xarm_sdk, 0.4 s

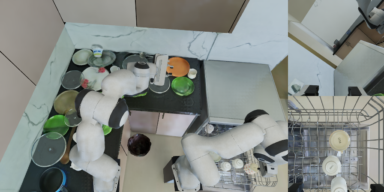R 22 -805 -86, 0 1 -100, -99 13 0, 76. L 542 -176 340, 5 -98 -19, -58 12 -81, 33. Camera -132 10 1250, 48 -1 -88, -3 -100 -1
right.set_servo_cartesian([21.7, -804.8, -86.1, 179.7, 0.5, -97.7])
right.set_gripper_position(833)
left.set_servo_cartesian([542.1, -176.1, 339.5, -103.1, -34.2, -169.6])
left.set_gripper_position(359)

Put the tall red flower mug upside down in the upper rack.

right.set_servo_cartesian([23.2, -779.1, -55.3, 179.8, -0.1, -97.7])
right.set_gripper_position(850)
left.set_servo_cartesian([541.9, -176.0, 339.4, -103.1, -34.1, -169.7])
left.set_gripper_position(369)
